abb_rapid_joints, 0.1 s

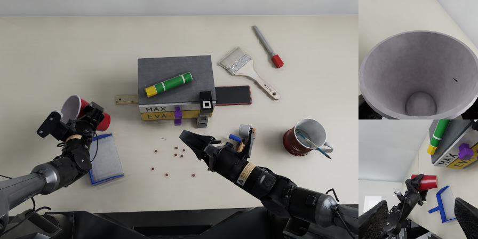R joints 57 64 -12 9 -33 72, 186 -51 218, 60 76 -23, 2 -30 -95, 89. L joints -34 88 -18 -63 -33 -14, 301 239 107, 79 11 -60, 51 -67 54, 79. Camera -3 -2 848, 36 -3 -93, -3 -100 2
T_ROB_R: MoveAbsJ [57.0,63.9,-11.7,9.4,-33.3,72.3], vmax, fine, tool0;
T_ROB_R: g_MoveTo 89.1;
T_ROB_L: MoveAbsJ [-33.5,88.2,-18.3,-63.2,-33.4,-13.6], vmax, fine, tool0;
T_ROB_L: g_MoveTo 78.5;

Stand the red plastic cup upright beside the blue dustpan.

T_ROB_R: MoveAbsJ [50.0,58.5,-11.2,11.4,-24.1,57.9], vmax, fine, tool0;
T_ROB_R: g_MoveTo 89.7;
T_ROB_L: MoveAbsJ [-36.6,96.0,-20.1,-66.8,-43.7,-4.9], vmax, fine, tool0;
T_ROB_L: g_MoveTo 75.8;
